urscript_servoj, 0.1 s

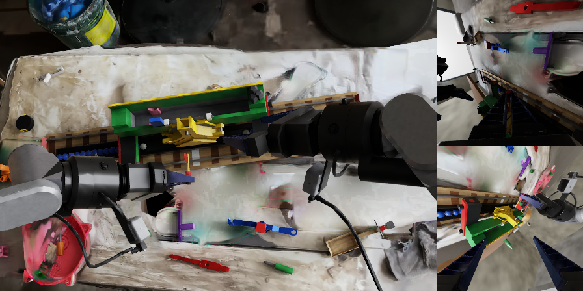R joints -24 -57 38 -85 55 -47 -134, 359 -130 167, 15 81 -56, -54 54 65, 103. L joints -37 47 -70 -97 -107 -22 42, 285 -9 79, 9 -71 -70, -7 69 -72, 9. Camera 142 -205 855, 26 17 -95, 3 -99 -17
servoj([-0.4139, -0.9987, 0.6665, -1.4831, 0.9620, -0.8227, -2.3329]) # right
rq_move(0) # right
servoj([-0.6418, 0.8212, -1.2282, -1.6989, -1.8675, -0.3792, 0.7257]) # left
rq_move(232) # left

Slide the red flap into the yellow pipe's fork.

servoj([-0.4126, -0.9987, 0.6647, -1.4830, 0.9615, -0.8227, -2.3332]) # right
servoj([-0.6988, 0.7808, -1.2496, -1.5777, -1.6714, -0.3789, 0.8950]) # left
rq_move(255) # left
